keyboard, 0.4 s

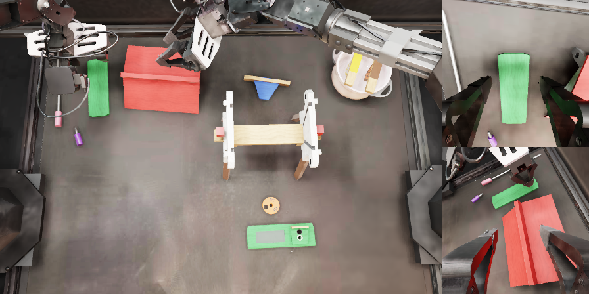R -110 553 302, -84 53 -3, 17 32 93, 49. L -292 655 330, 1 100 1, 99 -1 10, 57. Camera 705, -1 98 20, 100 1 0

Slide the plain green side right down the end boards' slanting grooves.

L> f11 j1
